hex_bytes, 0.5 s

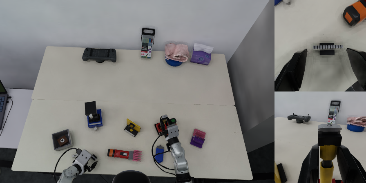R 144 956 359, -32 1 95, 95 -1 32, 22. L -213 1062 189, 41 72 56, 80 0 -60, 60. Camera 1099, 1 88 47, 100 -1 0

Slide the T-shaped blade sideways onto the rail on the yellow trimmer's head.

800800800800800800FFF80780188C80080080043C
